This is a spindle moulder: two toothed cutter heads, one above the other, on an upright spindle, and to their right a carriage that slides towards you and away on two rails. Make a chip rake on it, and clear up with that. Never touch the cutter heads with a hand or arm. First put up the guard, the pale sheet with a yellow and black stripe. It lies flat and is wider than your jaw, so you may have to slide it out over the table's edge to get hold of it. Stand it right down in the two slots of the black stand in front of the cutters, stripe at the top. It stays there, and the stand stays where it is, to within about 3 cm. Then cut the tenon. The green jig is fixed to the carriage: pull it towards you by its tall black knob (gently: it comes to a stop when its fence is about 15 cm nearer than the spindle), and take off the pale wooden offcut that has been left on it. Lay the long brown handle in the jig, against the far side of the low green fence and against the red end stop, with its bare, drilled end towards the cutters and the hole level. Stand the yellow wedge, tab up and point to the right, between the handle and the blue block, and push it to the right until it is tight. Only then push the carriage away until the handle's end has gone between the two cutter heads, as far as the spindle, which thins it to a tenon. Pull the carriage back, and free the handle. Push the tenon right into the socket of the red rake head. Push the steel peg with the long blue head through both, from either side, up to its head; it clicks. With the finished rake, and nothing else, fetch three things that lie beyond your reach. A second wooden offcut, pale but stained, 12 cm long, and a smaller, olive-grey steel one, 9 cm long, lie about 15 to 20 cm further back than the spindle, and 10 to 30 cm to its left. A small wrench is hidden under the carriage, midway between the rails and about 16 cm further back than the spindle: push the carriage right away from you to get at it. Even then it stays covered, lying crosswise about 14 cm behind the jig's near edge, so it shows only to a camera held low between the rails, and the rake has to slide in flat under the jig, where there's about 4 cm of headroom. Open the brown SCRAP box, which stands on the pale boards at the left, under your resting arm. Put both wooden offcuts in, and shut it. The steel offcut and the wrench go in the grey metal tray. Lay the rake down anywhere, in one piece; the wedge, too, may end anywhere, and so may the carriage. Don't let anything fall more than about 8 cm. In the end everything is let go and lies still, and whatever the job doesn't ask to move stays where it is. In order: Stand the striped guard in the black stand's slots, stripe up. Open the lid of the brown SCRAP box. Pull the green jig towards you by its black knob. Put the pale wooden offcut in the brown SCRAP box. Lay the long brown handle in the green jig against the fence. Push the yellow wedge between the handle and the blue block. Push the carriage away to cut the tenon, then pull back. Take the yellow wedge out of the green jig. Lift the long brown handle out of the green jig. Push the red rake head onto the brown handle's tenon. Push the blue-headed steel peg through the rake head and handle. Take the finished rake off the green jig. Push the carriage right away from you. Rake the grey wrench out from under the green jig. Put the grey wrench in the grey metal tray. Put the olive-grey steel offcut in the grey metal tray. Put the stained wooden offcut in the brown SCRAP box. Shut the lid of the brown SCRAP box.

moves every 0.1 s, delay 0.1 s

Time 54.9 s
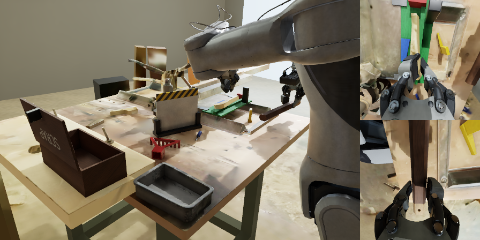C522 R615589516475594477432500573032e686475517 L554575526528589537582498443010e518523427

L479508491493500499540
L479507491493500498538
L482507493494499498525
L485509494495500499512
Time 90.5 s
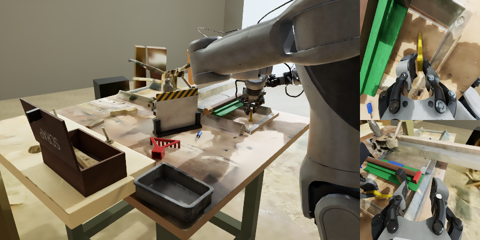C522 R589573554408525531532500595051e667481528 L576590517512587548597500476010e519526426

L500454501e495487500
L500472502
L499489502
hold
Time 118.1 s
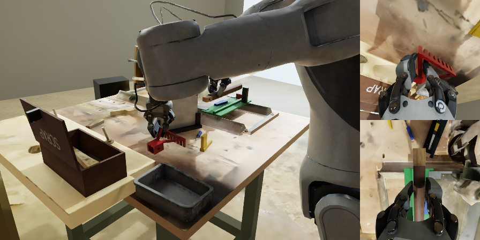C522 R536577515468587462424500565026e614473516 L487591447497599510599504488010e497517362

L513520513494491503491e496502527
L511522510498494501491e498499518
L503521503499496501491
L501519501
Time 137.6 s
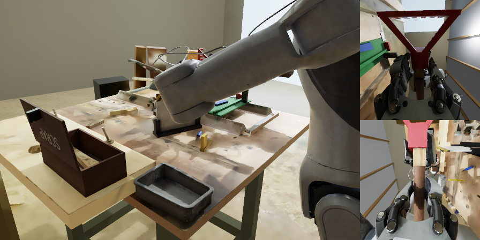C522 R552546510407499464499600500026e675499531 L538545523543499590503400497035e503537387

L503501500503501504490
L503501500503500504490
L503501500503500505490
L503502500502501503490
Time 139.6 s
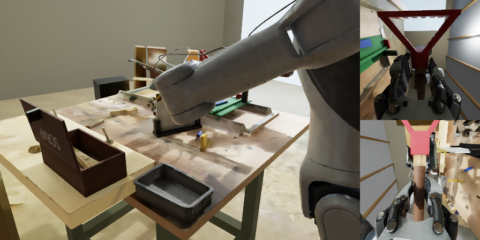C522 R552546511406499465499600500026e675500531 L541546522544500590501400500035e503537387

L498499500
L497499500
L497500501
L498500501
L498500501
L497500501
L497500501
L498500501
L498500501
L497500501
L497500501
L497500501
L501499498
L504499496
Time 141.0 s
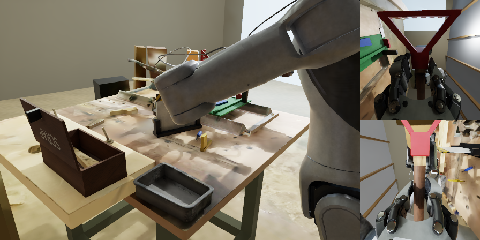C522 R552546511406499465499600500026e675500531 L541546521543500590501400500035e503537386

L506500495
L507500495
L505500496
L505500496
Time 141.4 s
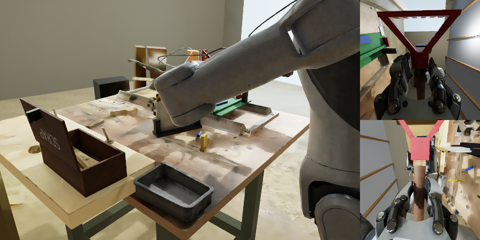C522 R552545511407499464499600500026e675499531 L543546520543500590501400500035e503537385

L505500496
L504500497
L504500498
L504500497
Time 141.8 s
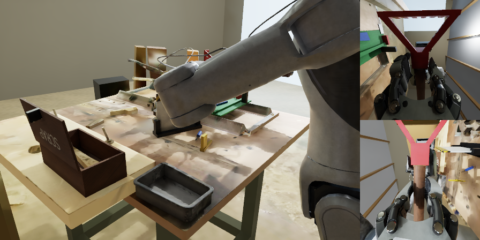C522 R552545511407499465499600500026e675499531 L544546518543500590501400500035e503537384

L503500497
L503500498
R500501502 L503500499
R500501502 L503500499
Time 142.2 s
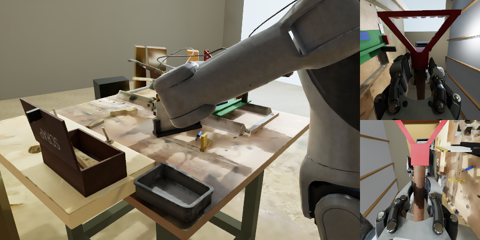C522 R552545510407499464499600500026e675499531 L545546518543500591501400500035e503538383

L503500499
L503500499
L503500499
L503500499
L503500499
R500501502 L503500499
R500501502 L503500499
R500501502 L503500499
R500501502 L503500499
R500501502 L501500501
R500501502 L499500503
R500501502 L499500503500501500524
L499499502500500500524
L498499501500500500520
L496499501
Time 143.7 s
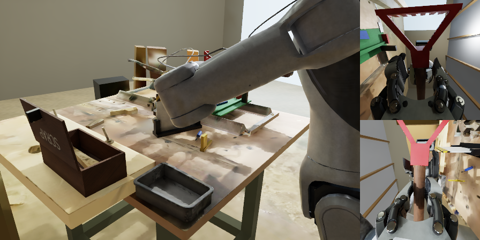C522 R552546511407499465499600500026e675499531 L546546518544500590500400500057e503537383

L496499501
L495498502
L495498502
L489499488
L483499474
L478500468
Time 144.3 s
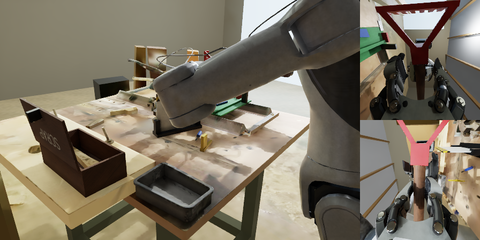C522 R552546511407499465499600500026e675499531 L543546513545500589501400500057e502536380

L485499480
L487501484499502506476
L488502480498506510476
L485503482497507513485
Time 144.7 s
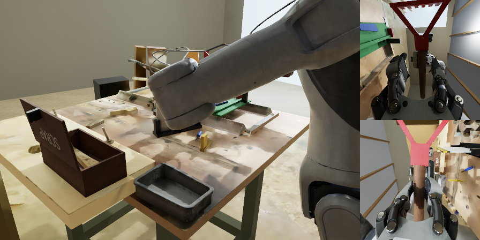C522 R552546511407499465499600500026e675499531 L539547504549505587507400502036e500533372

L489504487496509515500e496488495
L489504489497509516500e496489500
L488502490497509515500
L488504490496509515500
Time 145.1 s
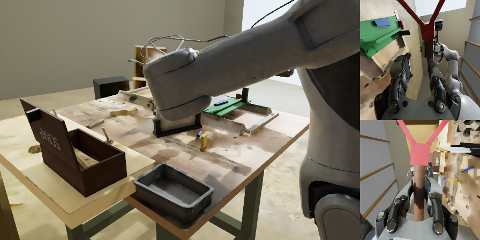C522 R552546511407499465499600500026e675499531 L538551497560522577529404505034e498527370

L489503490497509516500
L489504489497510516500
L490503490496510515500
L490504491496509515500
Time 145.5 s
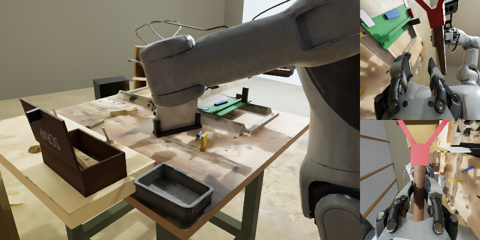C522 R552546511407499464499600500026e675499531 L535554492564540565550414504034e496522372

L491504491497510515500
L491506492497510516500
L491506493497510516500
L492507494497510515500e499495512
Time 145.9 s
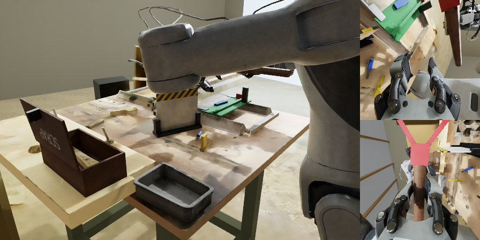C522 R552546511407499464499600500026e675499531 L533558487563559551569427499034e495517376

L491509495497510515500e499496513
L493510497497510514500
L492512498497510515500
L492514498497510515500
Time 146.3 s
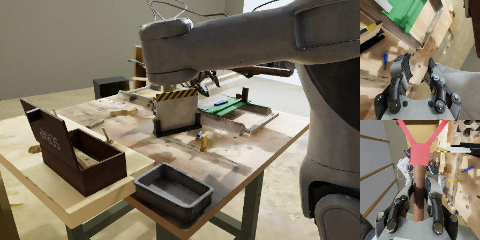C522 R552546511407499464499600500026e675499531 L531564484555574538582444490034e495515382

L492515499496510515500
L492517500496511515500
L492518501497511515500
L492520502497510515500
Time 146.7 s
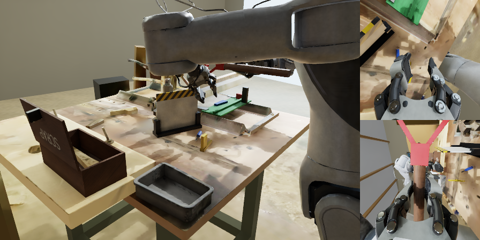C522 R552546511407499465499600500026e675499531 L528572483542587525590462479034e496512389

L492521502496510515500
L493522503496511515500
L493522503496511515500
L495512502498506508500e503489513
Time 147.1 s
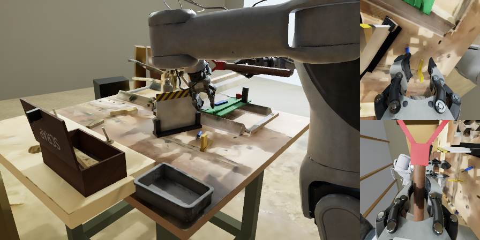C522 R552546511407499465499600500026e675499531 L525582483525596513592481465034e497511397

L496510503499505507500e503488512
L491512503498506510500
L495513503498507509500
L496507502499503505500
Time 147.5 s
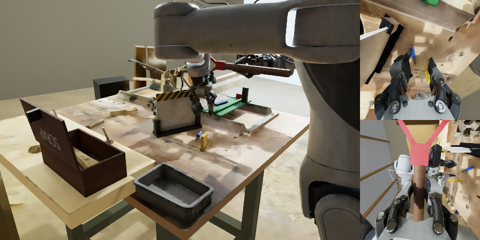C522 R552546511407499465499600500026e675499531 L524587483515599508590490458034e499508402

L497505502499502504500
L495505503500503505500e503490509
L496505503500503505500e503488509
L495504502499502504500
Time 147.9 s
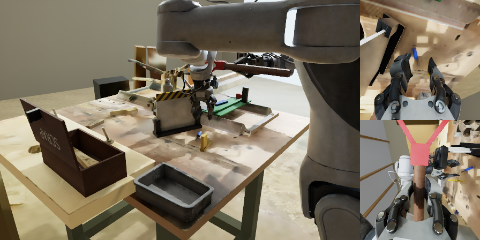C522 R552546511407499465499600500026e675499531 L523590483509599506589495454034e500507405

L497504503499502504500
L496504503500502504500
L497503502500503503500
L497502502e502492505
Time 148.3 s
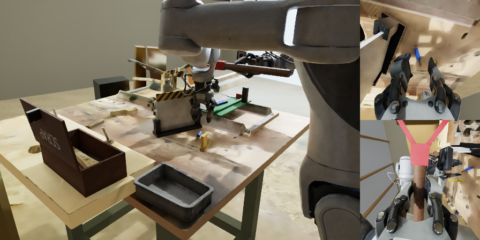C522 R552546511407499465499600500026e675499531 L522593483504600504587499450034e501506408

L498500503e502492504
L497498503
L498498503
L499498503
